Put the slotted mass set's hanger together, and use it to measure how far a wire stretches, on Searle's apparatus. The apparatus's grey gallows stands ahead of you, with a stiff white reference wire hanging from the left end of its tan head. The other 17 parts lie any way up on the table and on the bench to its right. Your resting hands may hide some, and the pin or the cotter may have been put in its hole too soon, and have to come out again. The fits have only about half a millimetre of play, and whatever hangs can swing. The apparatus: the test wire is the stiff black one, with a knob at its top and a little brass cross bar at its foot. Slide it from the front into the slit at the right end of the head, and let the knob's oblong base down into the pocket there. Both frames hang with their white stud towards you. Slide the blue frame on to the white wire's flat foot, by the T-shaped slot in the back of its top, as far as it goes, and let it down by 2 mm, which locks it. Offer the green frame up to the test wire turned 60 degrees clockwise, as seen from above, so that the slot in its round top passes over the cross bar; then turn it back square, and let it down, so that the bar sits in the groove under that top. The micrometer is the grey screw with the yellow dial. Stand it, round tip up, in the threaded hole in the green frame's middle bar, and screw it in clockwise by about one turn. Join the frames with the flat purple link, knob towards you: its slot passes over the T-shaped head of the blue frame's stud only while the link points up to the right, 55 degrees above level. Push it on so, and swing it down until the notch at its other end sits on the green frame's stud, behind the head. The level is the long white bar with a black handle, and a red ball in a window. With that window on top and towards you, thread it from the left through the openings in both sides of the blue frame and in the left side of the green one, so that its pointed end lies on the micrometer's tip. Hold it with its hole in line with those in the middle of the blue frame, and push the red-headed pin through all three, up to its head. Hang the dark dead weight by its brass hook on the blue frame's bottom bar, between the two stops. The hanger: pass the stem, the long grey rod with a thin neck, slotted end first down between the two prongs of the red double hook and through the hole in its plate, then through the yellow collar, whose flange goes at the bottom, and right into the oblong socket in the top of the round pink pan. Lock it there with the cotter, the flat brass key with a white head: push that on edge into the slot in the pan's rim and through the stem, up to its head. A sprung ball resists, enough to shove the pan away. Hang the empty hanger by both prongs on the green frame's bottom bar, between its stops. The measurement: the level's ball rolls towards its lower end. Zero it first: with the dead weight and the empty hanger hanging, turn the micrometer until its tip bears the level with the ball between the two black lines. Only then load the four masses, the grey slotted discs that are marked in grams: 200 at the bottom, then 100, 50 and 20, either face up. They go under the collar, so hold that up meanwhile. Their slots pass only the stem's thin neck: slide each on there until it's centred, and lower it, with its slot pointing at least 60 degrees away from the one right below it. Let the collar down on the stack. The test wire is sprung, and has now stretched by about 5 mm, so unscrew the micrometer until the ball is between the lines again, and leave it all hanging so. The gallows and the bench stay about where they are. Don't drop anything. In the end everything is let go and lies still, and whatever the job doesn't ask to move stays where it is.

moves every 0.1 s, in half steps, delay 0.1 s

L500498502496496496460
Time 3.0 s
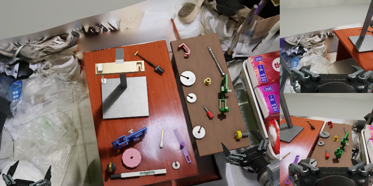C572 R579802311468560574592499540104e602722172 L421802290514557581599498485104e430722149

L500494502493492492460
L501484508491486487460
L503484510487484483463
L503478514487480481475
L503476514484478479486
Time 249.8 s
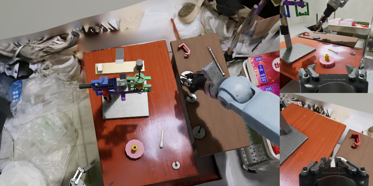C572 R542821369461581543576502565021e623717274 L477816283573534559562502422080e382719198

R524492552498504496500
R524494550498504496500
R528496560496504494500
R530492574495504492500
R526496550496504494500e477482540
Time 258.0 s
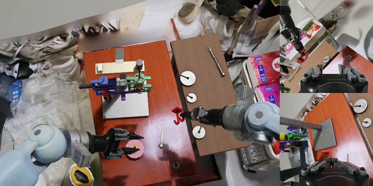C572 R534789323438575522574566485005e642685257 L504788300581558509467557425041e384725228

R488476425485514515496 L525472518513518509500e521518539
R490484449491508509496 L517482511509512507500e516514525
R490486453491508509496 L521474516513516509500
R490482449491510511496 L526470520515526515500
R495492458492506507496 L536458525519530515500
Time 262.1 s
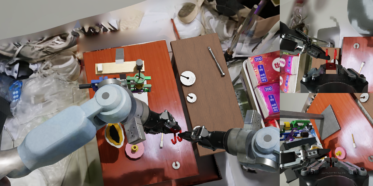C572 R532783306432570522563571469006e645678247 L531784310561579494422558475026e409731267

L500500500502500500475
L500500500502500500475
hold
hold
hold
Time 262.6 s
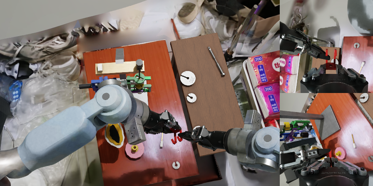C572 R532783306432570522563571469005e645678247 L531784310561579494422558475026e409731267

hold
R500500500500500500514
R500500500500500500513
R500500500500500500511
hold
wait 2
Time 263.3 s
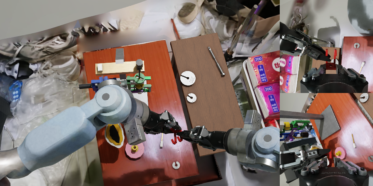C572 R532783306432570522563571469017e645677246 L531784310561579495422558475026e409732266

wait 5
R510490497 L496504500496496496490
R520480493 L492508499492492495490
R532466494 L484516499485486491490
R535458491 L482520499483482487490
R530464496 L474528498481476485490
R520472497 L474528496477474484490
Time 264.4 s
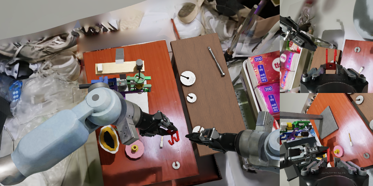C572 R539777303432570522563571468017e646671240 L528788310568573493431561461026e406733260

R508482501 L473530494475474484490
R502492504 L474530498477474484490
R498496504 L472532498477472484490
R498496502 L472532496477472484490
R498496502 L472532496477474484490
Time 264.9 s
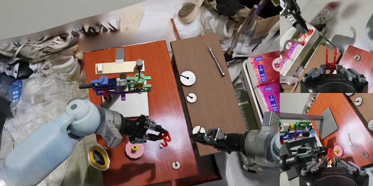C572 R540774303432570522563571468017e646668236 L522795308579561497452559435026e400736247

R498498502 L472532496477474484490
R500498504 L472532498477474484490
R500498504 L472532496477474482490
R500498504 L472532496477474482490
R500498504 L472534496475474484490
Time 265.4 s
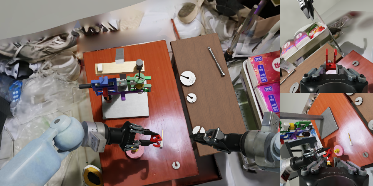C572 R540774303432570522563571468017e646668236 L516802307588547505479549415026e397738235

R500498504 L472532496475474484490e505514454
R500498504 L472532498477474484490e507514453
L472532498477474484490
L474532496477474484490
L472532496477474484490
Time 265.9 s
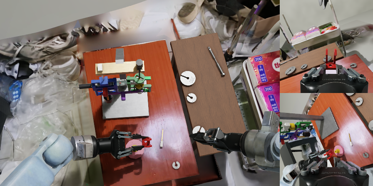C572 R540774303432570522563571469017e646668236 L510809306592535517506530405026e398741225

L472534496477474484490
L472532498477474484490
L476532496477474484490
L486520497487484491490
L490518499491490493490
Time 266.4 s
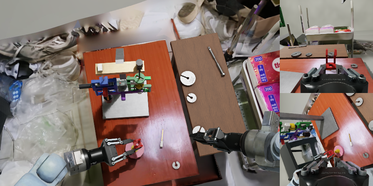C572 R540774303432570522563571469017e646668236 L503816305591527531529509405026e399742217

L490514505491488491490
L490522499489490493490
L496518498494494496490
L500512502e518514493
L502512504e520514495
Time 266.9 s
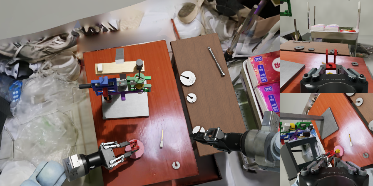C572 R540774303432570522563571469017e646668236 L501821304590525535536501407026e401744215

L502514504
L500514502
L500508502
hold
L502498502
